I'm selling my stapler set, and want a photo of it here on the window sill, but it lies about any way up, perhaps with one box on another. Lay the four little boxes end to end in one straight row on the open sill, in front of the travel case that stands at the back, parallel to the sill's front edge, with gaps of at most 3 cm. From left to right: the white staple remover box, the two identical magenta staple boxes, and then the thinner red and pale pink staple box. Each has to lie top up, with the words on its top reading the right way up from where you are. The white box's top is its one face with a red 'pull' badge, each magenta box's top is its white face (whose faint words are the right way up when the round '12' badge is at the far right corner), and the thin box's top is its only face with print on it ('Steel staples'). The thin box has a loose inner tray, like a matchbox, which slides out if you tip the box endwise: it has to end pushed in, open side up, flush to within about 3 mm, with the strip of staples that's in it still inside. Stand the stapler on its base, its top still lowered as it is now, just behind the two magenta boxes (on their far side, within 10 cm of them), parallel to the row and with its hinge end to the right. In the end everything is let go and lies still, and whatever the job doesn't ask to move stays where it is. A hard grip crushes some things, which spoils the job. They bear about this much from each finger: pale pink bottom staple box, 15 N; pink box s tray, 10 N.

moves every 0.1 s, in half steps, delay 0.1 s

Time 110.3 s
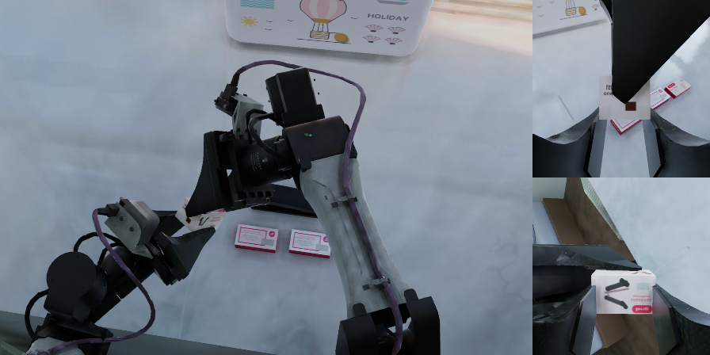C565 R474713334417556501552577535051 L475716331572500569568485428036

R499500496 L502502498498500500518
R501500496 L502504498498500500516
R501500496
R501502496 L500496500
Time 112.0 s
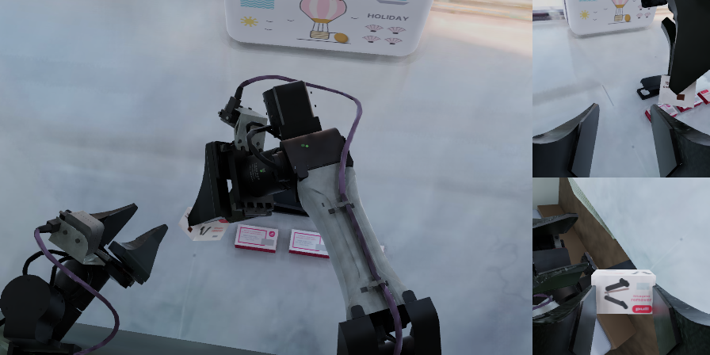C565 R475719332421561503559576528051 L456714331556496583582487444052

R500500540533530473490 L420492518504474499518
R504506544532530471490 L420490518504474499511
R504510542530530471490 L417488516504474499500
R504508542533530473490 L417484516504474501500
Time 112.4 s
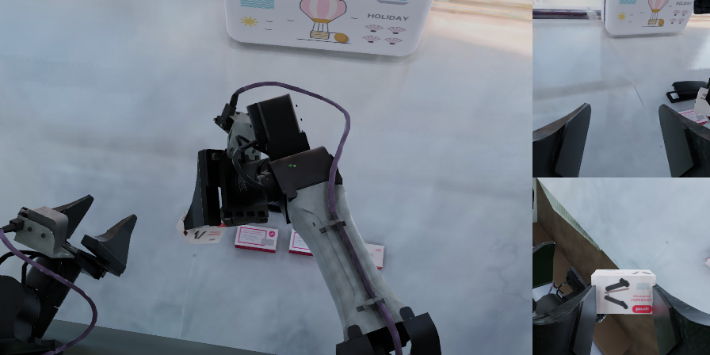C565 R474723333431570515571565526051 L441714335541496591590487459070

R504504542531530473490 L417484516504474501500
R504504542533532473490 L417486514504474501500
R502504544534532473490 L413492512502474500500
R504500542533530475490 L427498511500478500500
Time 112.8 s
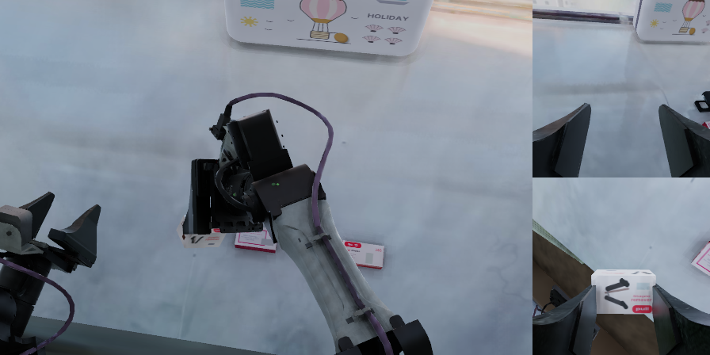C565 R474729333442578526582553521051 L427713337527495596595488473070

R507500549534534471490 L447506510498486498500
R510504557538540468490 L465514507496490499500
R512510559541544464490 L477512505496494499500
R514512559543548462490 L486504504
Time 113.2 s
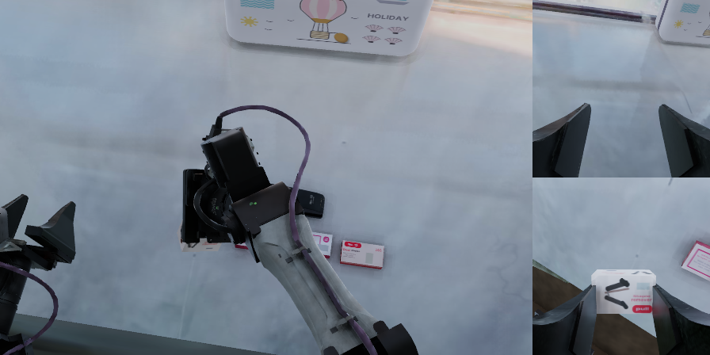C565 R473735334458583536590540515051 L419715337518497598597486482070

R515512561545550459490 L491498505
R517514564545550459490 L493498505
R519528560541550460490 L493498505
R520546556537548460490 L493498505
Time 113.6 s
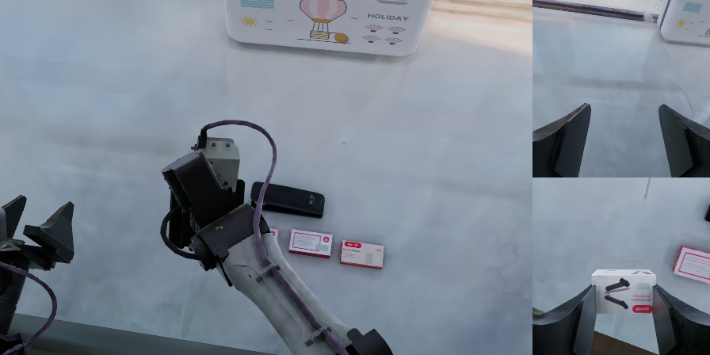C565 R472738336479583553598522504051 L418715337518498598597486482070

R521544549528540468490 L492500503
R521536546525532474490 L496502503
R518520544521524481490
R512512545522520485490
